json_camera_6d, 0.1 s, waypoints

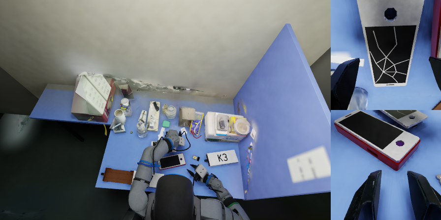R 142 333 950, -70 -29 66, 64 -66 39, 29. L 9 214 1000, -16 50 85, -4 86 -51, 80. Camera 1026, 2 -50 -87
{"right": {"position": [0.142, 0.333, 0.950], "rotation": [-0.321, -0.696, -0.643, 0.643, -0.658, 0.391], "gripper": 0.029}, "left": {"position": [0.009, 0.214, 1.000], "rotation": [0.986, 0.113, 0.122, -0.036, 0.860, -0.509], "gripper": 0.080}}

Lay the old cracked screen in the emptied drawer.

{"right": {"position": [0.142, 0.334, 0.950], "rotation": [-0.319, -0.698, -0.641, 0.642, -0.657, 0.396], "gripper": 0.030}, "left": {"position": [0.004, 0.209, 0.999], "rotation": [0.985, 0.105, 0.135, -0.025, 0.869, -0.494], "gripper": 0.080}}
